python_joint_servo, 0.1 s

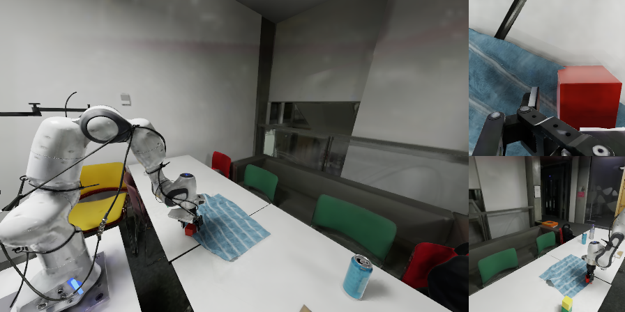R joints -16 21 11 -143 -12 164 -26, 460 -26 30, -1 0 -100, -53 85 1, 88. Camera 158 -706 708, 64 70 -31, 74 -67 3
arm.servo_j([-0.278, 0.373, 0.183, -2.495, -0.214, 2.857, -0.450])
arm.gripper.move(0.088)

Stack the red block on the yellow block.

arm.servo_j([-0.274, 0.379, 0.180, -2.490, -0.219, 2.859, -0.442])
